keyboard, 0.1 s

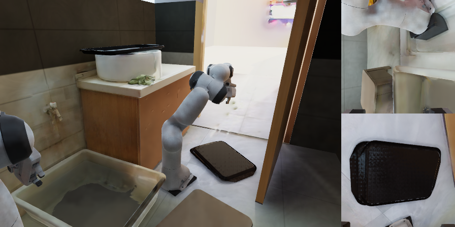R 384 481 1394, -12 90 -41, 50 -30 -81, 77. L -491 511 602, 74 55 -39, -49 83 26, 54. Camera 864, 0 38 93, 100 0 0

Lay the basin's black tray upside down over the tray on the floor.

-
